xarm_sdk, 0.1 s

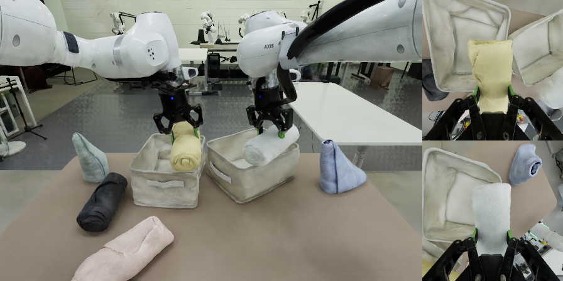R 540 -196 216, -3 -20 -98, -67 -73 17, 68. L 539 70 213, 2 -19 -98, 11 -98 19, 68. Camera -101 -14 556, 88 1 -48, 0 -100 0
right.set_servo_cartesian([540.3, -196.1, 215.8, 170.2, -6.6, -41.3])
right.set_gripper_position(669)
left.set_servo_cartesian([538.6, 69.8, 212.6, 169.1, -0.1, 6.5])
left.set_gripper_position(666)

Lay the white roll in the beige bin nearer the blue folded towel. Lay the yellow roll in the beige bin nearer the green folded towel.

right.set_servo_cartesian([570.8, -185.2, 212.6, 169.2, -6.5, -47.2])
right.set_gripper_position(271)
left.set_servo_cartesian([564.3, 89.9, 211.9, 168.6, 0.1, 3.6])
left.set_gripper_position(276)
